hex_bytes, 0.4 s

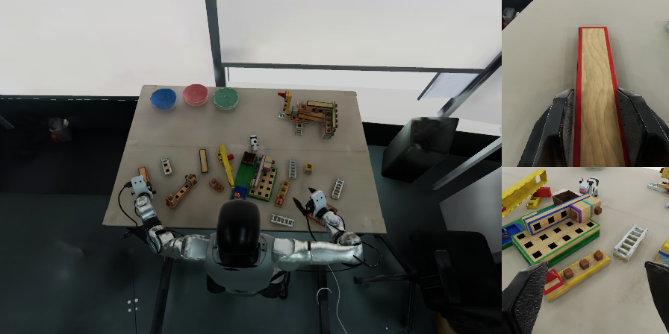R 226 1009 428, -52 30 80, 84 0 54, 74. L -448 1111 521, -31 48 82, 93 0 36, 31. Camera 1139, 2 88 48, 100 -2 0

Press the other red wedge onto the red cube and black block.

80080080080080080013A91B80175A7FD7F980AFFF
